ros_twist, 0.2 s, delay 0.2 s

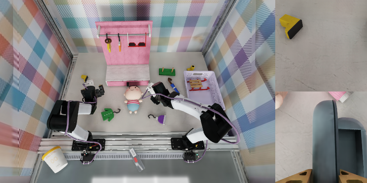R 300 -121 90, 57 17 -80, 63 -72 29, 20. L 377 317 71, 87 22 -45, 25 -97 2, 93. Camera -161 1 954, 50 0 -87, -1 -100 -1

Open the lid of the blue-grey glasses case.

right_twist: {linear: {x: 0.000, y: 0.000, z: -0.002}, angular: {x: 0.00, y: 0.00, z: 0.00}}
right_gripper: {position: 0.039}
left_twist: {linear: {x: 0.000, y: 0.000, z: 0.000}, angular: {x: 0.00, y: 0.00, z: 0.00}}
left_gripper: {position: 0.093}
